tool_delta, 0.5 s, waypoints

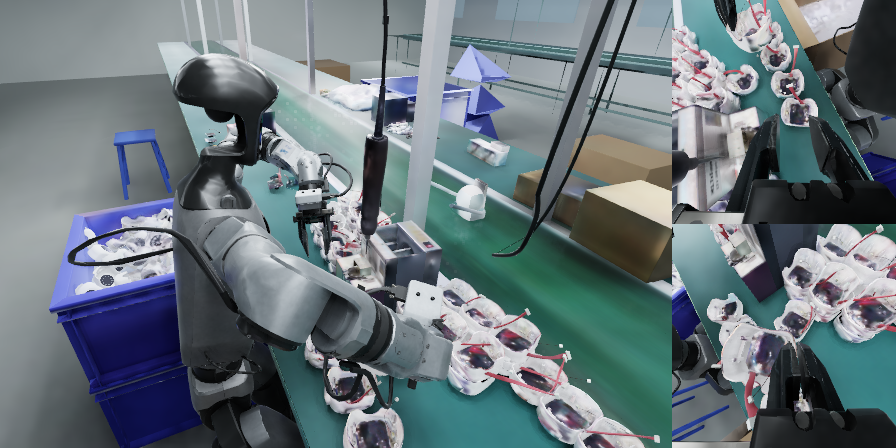R 104 462 431, 5 70 71, 96 18 -24, 4. L -37 422 635, 12 71 -69, -99 11 -5, 31. Camera 583, 0 50 87, 100 0 0

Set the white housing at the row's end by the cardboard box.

R477519479496504507496 L489500491499500496501
